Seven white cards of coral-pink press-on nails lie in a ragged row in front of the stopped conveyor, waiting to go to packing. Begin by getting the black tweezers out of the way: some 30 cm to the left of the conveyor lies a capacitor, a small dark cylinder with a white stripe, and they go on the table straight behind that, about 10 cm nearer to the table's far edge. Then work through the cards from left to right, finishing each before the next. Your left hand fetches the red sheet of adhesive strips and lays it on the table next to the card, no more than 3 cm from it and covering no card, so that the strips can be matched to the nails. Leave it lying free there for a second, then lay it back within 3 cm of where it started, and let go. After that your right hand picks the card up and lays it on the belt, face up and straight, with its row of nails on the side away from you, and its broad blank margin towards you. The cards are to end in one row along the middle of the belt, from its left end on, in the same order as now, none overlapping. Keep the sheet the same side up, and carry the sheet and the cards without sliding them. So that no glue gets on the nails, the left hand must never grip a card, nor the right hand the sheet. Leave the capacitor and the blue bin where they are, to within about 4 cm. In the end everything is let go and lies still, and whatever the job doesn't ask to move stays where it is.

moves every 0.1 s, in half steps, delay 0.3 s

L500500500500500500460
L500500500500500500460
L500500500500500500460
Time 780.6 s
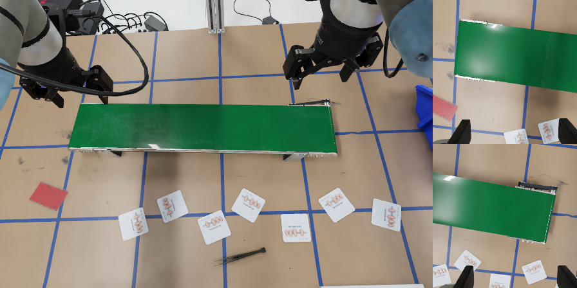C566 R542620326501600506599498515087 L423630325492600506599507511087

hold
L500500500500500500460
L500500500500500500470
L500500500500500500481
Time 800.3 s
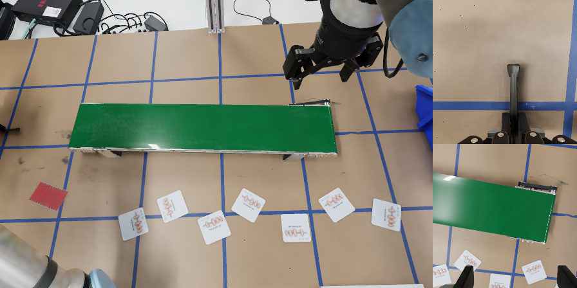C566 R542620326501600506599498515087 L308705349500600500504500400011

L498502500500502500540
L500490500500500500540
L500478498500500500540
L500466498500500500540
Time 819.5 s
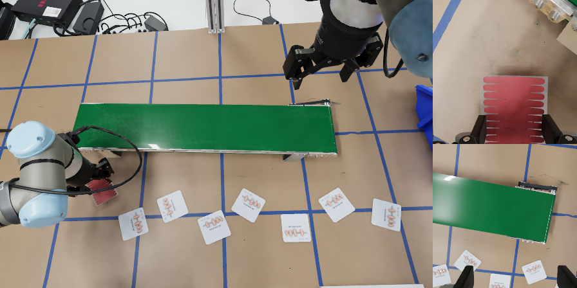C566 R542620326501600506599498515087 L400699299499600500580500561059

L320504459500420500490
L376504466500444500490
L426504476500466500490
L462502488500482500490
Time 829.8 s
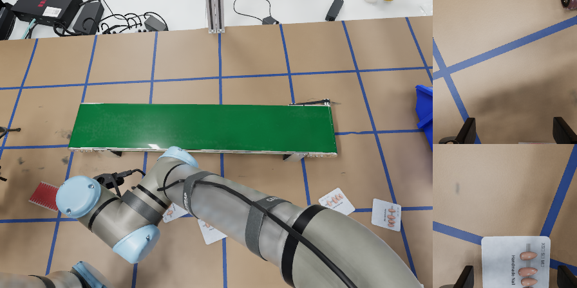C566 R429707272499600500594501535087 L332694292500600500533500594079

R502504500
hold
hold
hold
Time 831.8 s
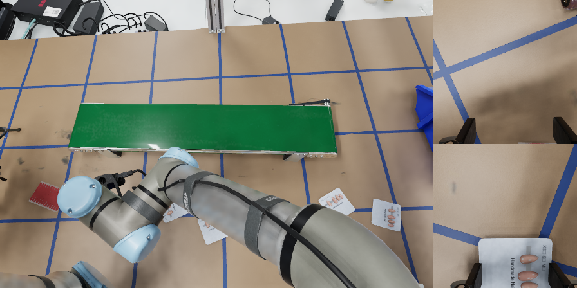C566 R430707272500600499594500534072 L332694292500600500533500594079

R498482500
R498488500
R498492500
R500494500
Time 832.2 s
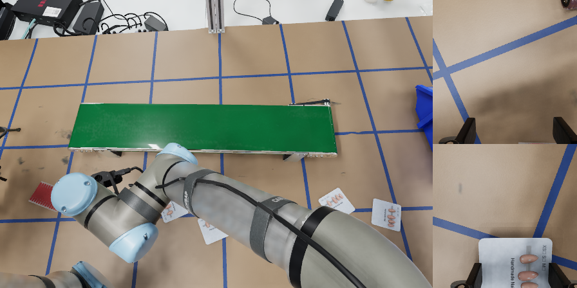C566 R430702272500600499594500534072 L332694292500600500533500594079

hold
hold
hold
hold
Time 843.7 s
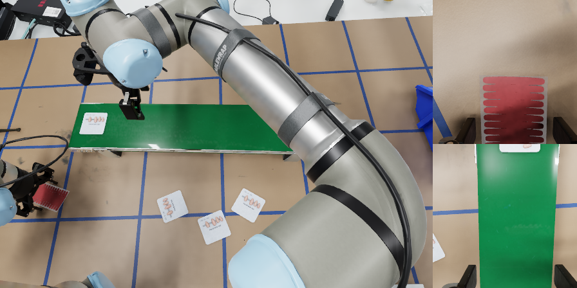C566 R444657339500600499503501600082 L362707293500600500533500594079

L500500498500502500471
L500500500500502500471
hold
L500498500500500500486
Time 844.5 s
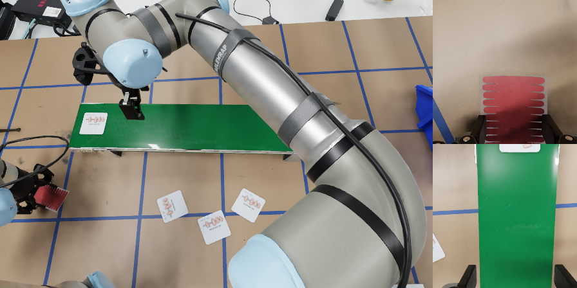C566 R444657339500600499503501600082 L362707293500600500534500594059

L500476500
L500464500
L498456502
L498452502
L498462502
L498472502
L498484502
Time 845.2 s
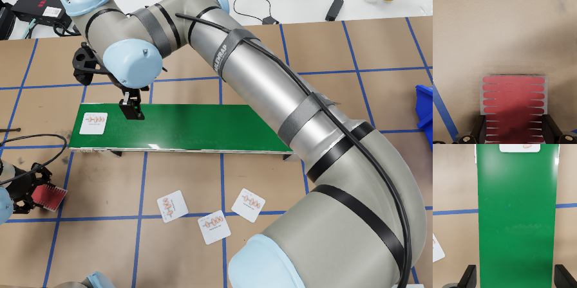C566 R444657339500600499503501600082 L362704293500600500534500594059

L498492500
L498496500
hold
hold
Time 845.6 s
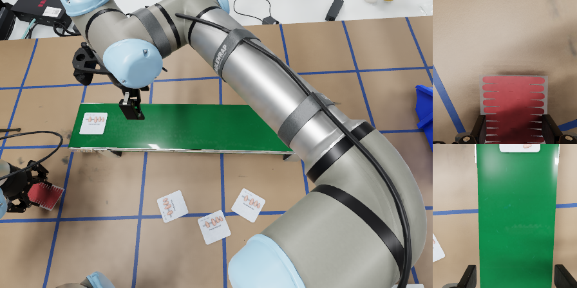C566 R444657339500600499503501600082 L362700293500600500534500594059

L510498504
L540498510500508500490
L586498516500516500490
L640500520500528500490
L696500513498540500490
L744502501498550500490
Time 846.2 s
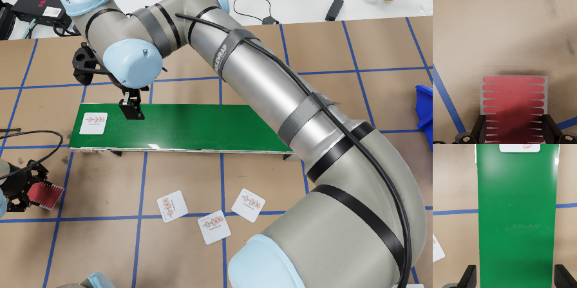C566 R444657339500600499503501600082 L363700294500600500535500594059

L700502495498542500490
L726502475500546500490
L744502451500552500490
L696502453500542500490
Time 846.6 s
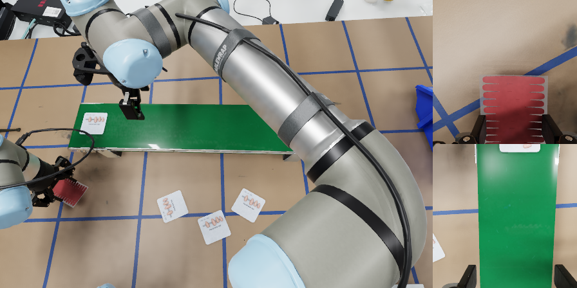C566 R444657339500600499503501600082 L384699296500600500548500588059

L716500429500548500490
L722502401500554500490
L734502373500558500490
L684502391500548500490
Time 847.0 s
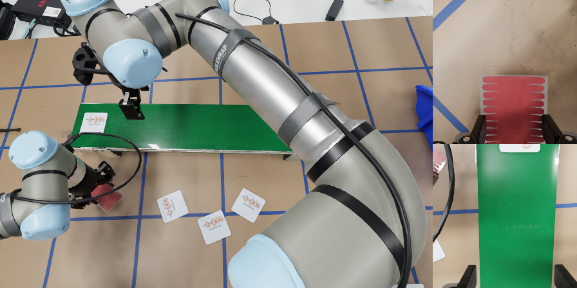C566 R444657339500600499503501600082 L411699293500600500564500577059

L672502377500548500490
L652504369500546500490
L640504366500544500490
L618504374500540500490
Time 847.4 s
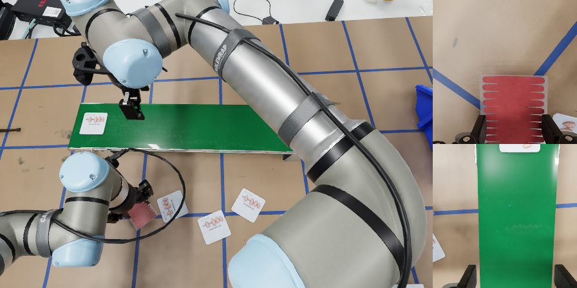C566 R444657339500600499503501600082 L439699279500600500581500559059

L588504398500530500490
L556502430500520500490
L530502458500512500490
L516502476500506500490
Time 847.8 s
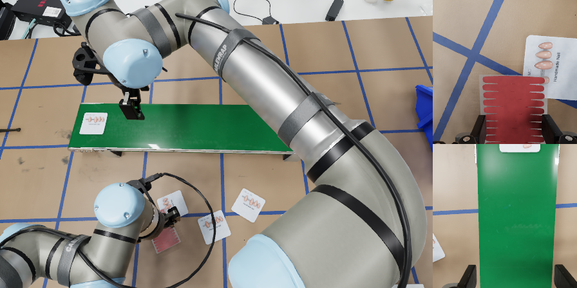C566 R444657339500600499503501600082 L453699266500600500589500546059

L506502488
L502502492
L502502496
L500502496
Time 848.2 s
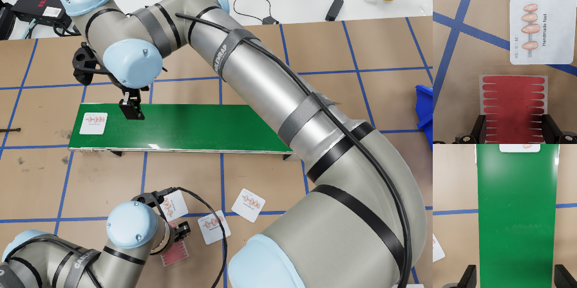C566 R444657339500600499503501600082 L459699260500600500592500540059

hold
hold
hold
L502514502
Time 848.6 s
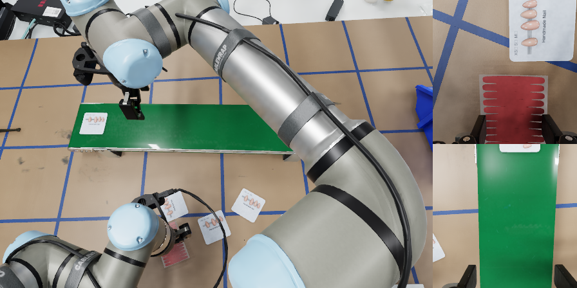C566 R444657339500600499503501600082 L459699259500600500592500539059

L508540502
L510554500
L508548500
L506534498
L504520498
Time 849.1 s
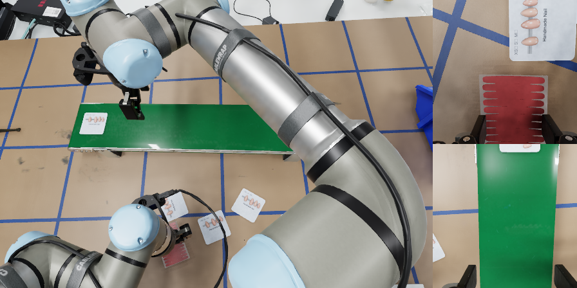C566 R444657339500600499503501600082 L459701259500600500592500539059

L502510500
L500504500
hold
hold
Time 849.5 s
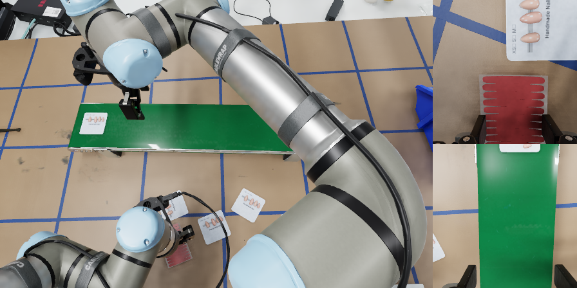C566 R444657339500600499503501600082 L460706259500600500592500539059

L500500500500500500520
L500500500500500500520
L500488500500500500520
L500474500500500500520
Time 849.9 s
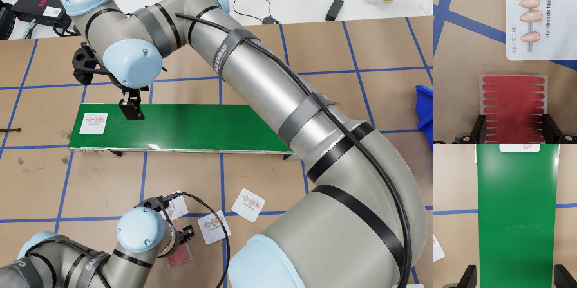C566 R444657339500600499503501600082 L460706259500600500592500539059

L500464500500500500510
L500454502
L500450502
L500460502
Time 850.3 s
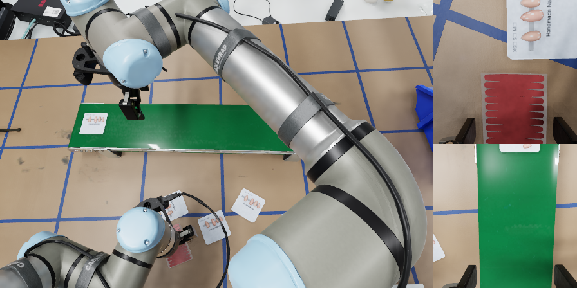C566 R444657339500600499503501600082 L460706258500600500592500539079

L502472502
L502484502
L502490502
L502494502
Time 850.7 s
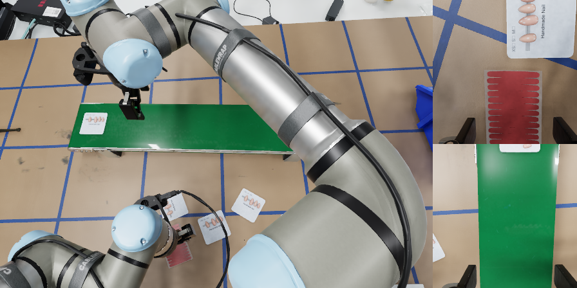C566 R444657339500600499503501600082 L460700258500600500592500539079

L500496502
hold
hold
hold
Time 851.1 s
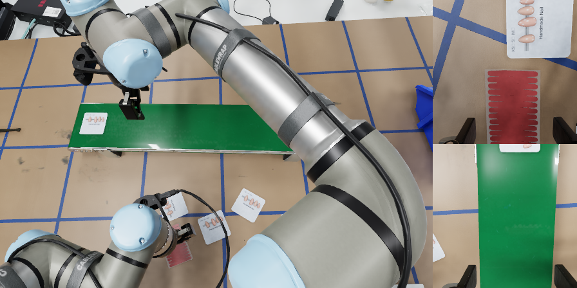C566 R444657339500600499503501600082 L460699258500600500592500539079

L500518502
L500550502
L500566500
L498560498
L498544496
L498526496
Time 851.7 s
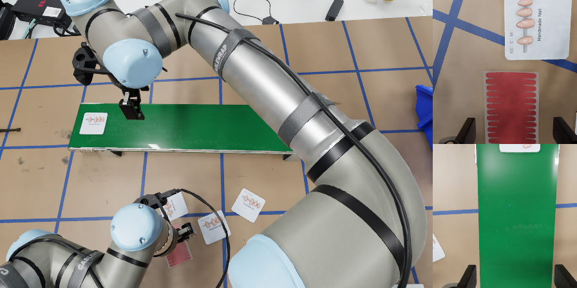C566 R444657339500600499503501600082 L460701259500600500592500539079

L498514496
L498508498
L498506498
L498504498
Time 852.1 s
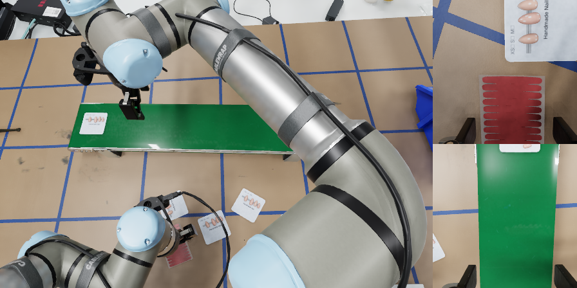C566 R444657339500600499503501600082 L460706259500600500592500539079

hold
hold
hold
hold
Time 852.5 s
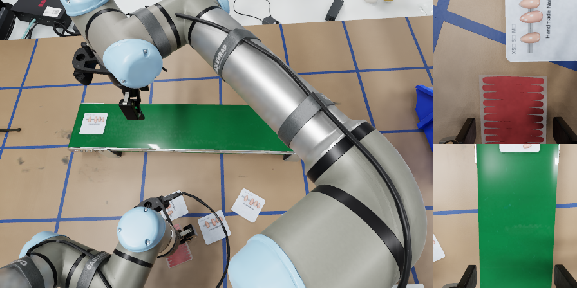C566 R444657339500600499503501600082 L460707259500600500592500539079

hold
L500498500500500500471
L500498500500500500471
L500498500500500500471
hold
L502500502500500500486
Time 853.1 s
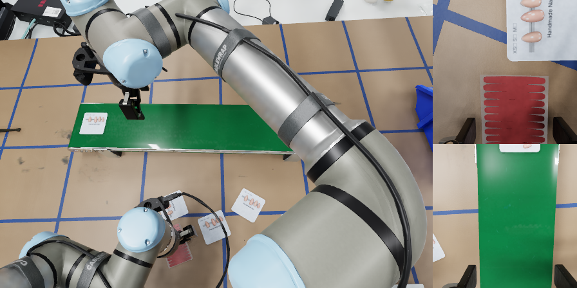C566 R444657339500600499503501600082 L460707259500600500592500539079

L502500502500500500491
L502500502500500500491
L500500502500500500491
L500488500
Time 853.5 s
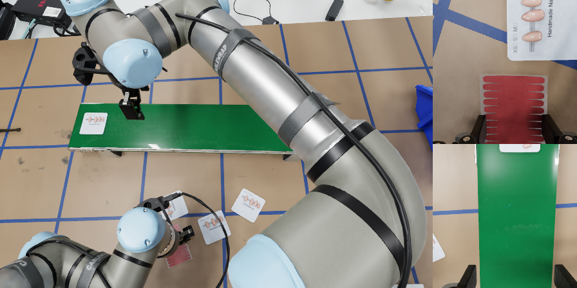C566 R444657339500600499503501600082 L460707258500600500592500539059

L500476500
L500466500
L500458500
L500454500
L500462500
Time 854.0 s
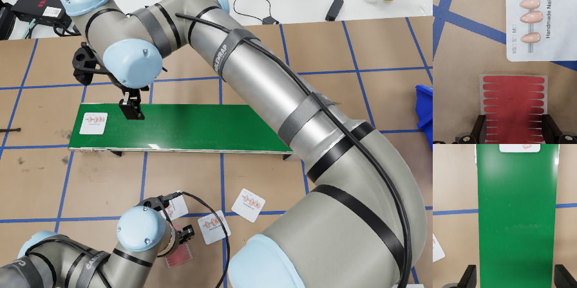C566 R444657339500600499503501600082 L460705259500600500592500539059

L500474498
L500484498
L500492498
L500496500
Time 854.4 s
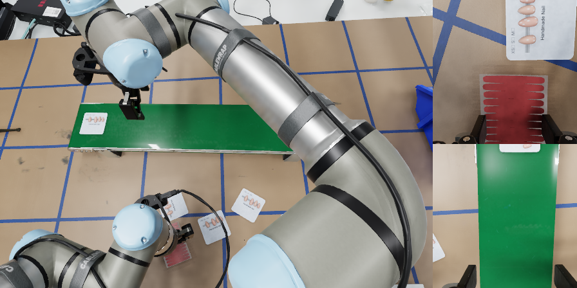C566 R444657339500600499503501600082 L460701259500600500592500539059

hold
hold
L494500508500498500490
L480500528500492500490
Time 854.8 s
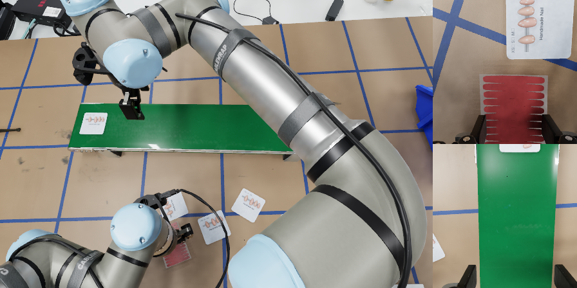C566 R444657339500600499503501600082 L460700259500600500592500539059

L454500558500482500490
L418500592500472500490
L380500624498460500490
L336500647498450500490
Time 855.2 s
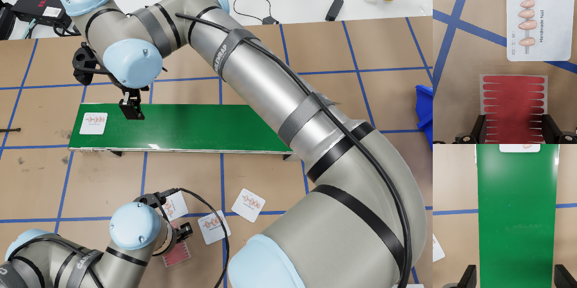C566 R444657339500600499503501600082 L459699260500600500591500540059

L295500657498442500490
L328502621500454500490
L298502613500450500490
L270502601500446500490
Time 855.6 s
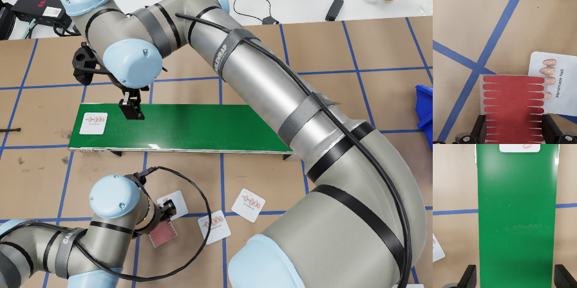C566 R444657339500600499503501600082 L444699276500600500583500556059

L312502577500456500490
L280502567500452500490
L260502549500450500490
L234504533500446500490
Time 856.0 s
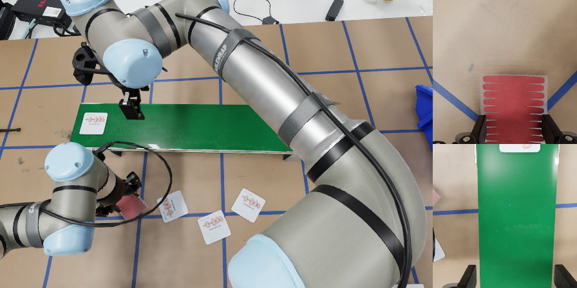C566 R444657339500600499503501600082 L422699288500600500571500570059

L288504519500456500490
L290504501500458500490
L308504487500460500490
L324502481500464500490
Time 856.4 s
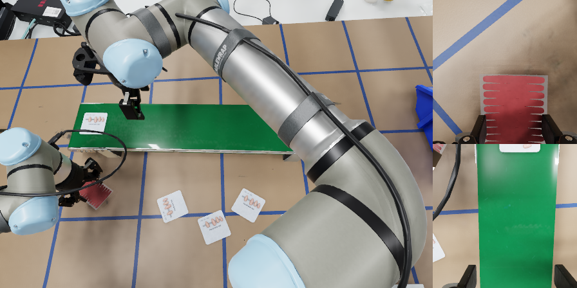C566 R444657339500600499503501600082 L391699296500600500553500585059

L360502478500472498490
L404502484500482498490
L444502488500488498490
L472504494
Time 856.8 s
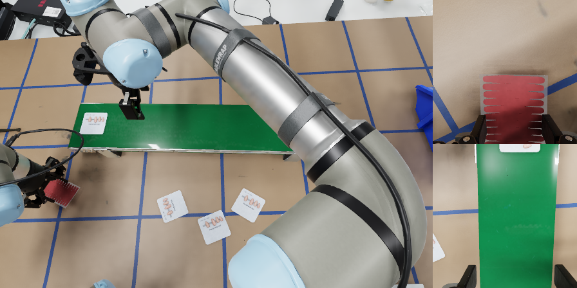C566 R444657339500600499503501600082 L369699295500600500539500592059

L486504496
L494504498
L496502500
hold
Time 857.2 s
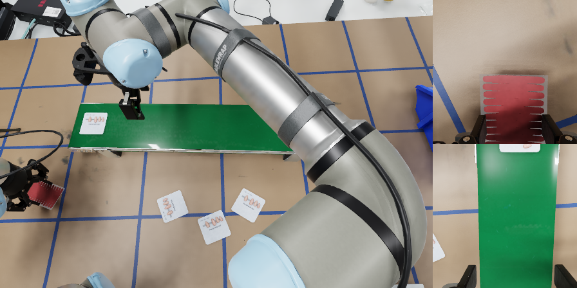C566 R444657339500600499503501600082 L362699293500600500534500594059

hold
hold
L500514500
L502540500
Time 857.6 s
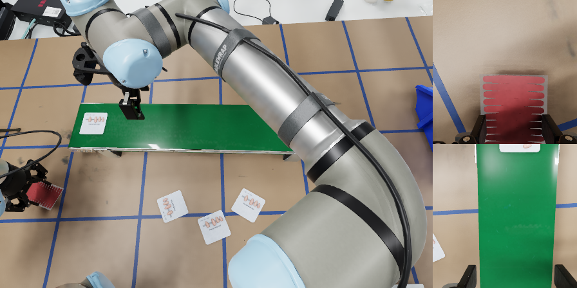C566 R444657339500600499503501600082 L361700294501600500534500594059

L502554500
L504548498
L504534498
L504520498
L504510498
L504506498
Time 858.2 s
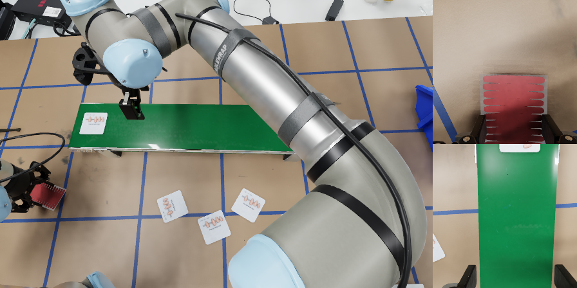C566 R444657339500600499503501600082 L361704294500600500533500594059

L504502498
hold
hold
hold
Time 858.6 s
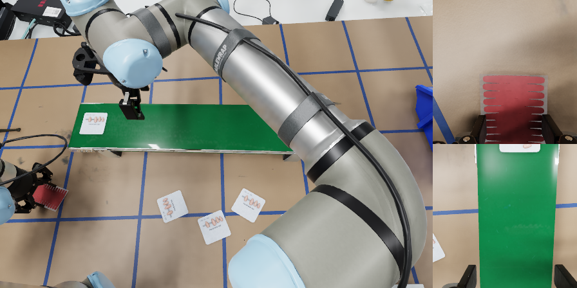C566 R444657339500600499503501600082 L361706294500600500534500594059

L500498500500500500520
L498498500500500500520
L498486500500500500520
L498474500500500500520
